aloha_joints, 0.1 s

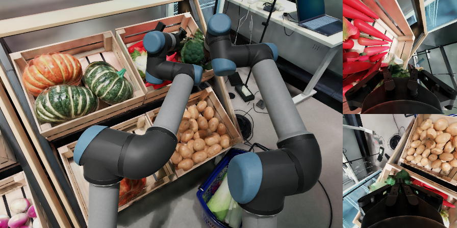R joints -167 -55 39 -108 -98 137, 792 38 929, 57 -1 -82, -66 58 -47, 1. L joints -191 -60 59 -154 -98 -63, 871 174 969, 85 -32 -43, 23 -50 83, 49. Camera -70 142 1459, 69 6 -73, 8 -100 0
[-3.341, -1.042, 1.037, -2.687, -1.715, -1.103, 0.58, -2.910, -0.968, 0.685, -1.882, -1.713, 2.385, 0.01]

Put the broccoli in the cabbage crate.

[-3.350, -1.080, 1.085, -2.695, -1.713, -1.113, 0.58, -2.896, -1.004, 0.724, -1.889, -1.710, 2.382, 0.00]
